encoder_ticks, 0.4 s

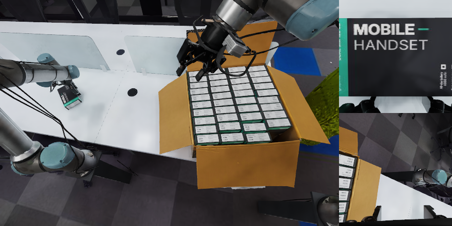R joints 136 -66 45 -81 -57 25, 277 63 505, -28 50 -82, -32 76 57, 71. L joints 108 -66 112 -136 -90 61, 478 912 19, 0 0 -100, 68 73 0, 71. Camera -62 20 879, 46 18 -87, 19 -98 -10
3595,1301,2562,1129,1401,2336,71,3272,1297,3321,506,1024,2736,71

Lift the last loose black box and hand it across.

3595,1301,2562,1129,1401,2336,71,3311,1299,3317,508,1024,2657,72
